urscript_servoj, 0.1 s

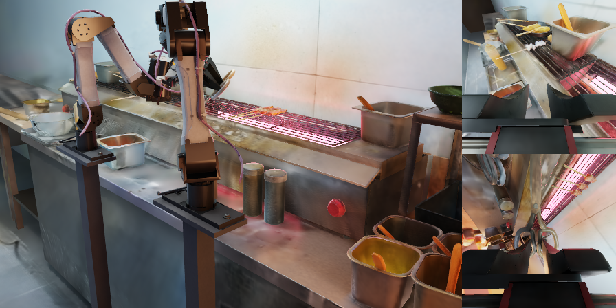R joints 62 110 109 -83 37 -51, 274 -34 353, 57 -21 -80, 79 43 44, 25. L joints -12 89 27 48 -71 -12, 333 382 257, 50 86 -7, 87 -50 -1, 40. Camera -578 -1022 575, 64 70 -32, 74 -68 0
servoj([1.0866, 1.9281, 1.9021, -1.4541, 0.6413, -0.8979]) # right
rq_move(183) # right
servoj([-0.2081, 1.5475, 0.4748, 0.8346, -1.2458, -0.2177]) # left
rq_move(138) # left

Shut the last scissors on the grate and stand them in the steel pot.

servoj([1.2270, 1.8312, 1.7368, -1.4033, 0.8244, -1.0853]) # right
rq_move(255) # right
rq_move(135) # left
